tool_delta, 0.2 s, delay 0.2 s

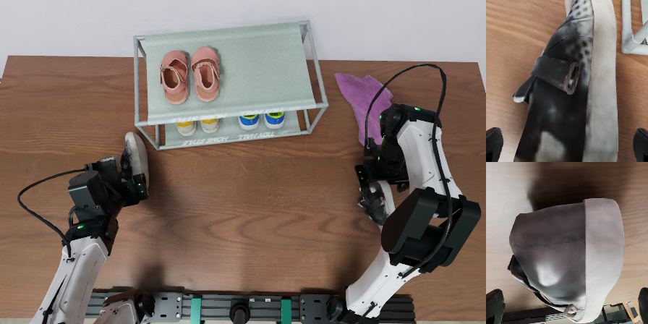R 378 764 152, 16 89 -43, 99 -14 6, 90. L -310 775 176, -4 76 65, 98 -10 18, 89. Camera 848, 1 96 28, 100 -1 0

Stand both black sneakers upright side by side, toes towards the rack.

R498498549500496502501 L505505548499501499501
